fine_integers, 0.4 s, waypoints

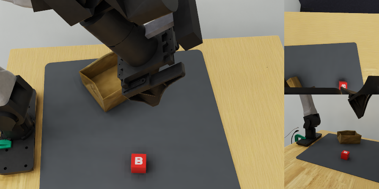R 275 -57 190, 58 -7 -81, -11 -99 0, 52. Camera 211 -398 683, 8 56 -83, 99 -14 0
27505,-5750,19043,29543,-1581,9439,5165

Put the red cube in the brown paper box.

21538,-9773,11829,30604,-2468,5429,5212
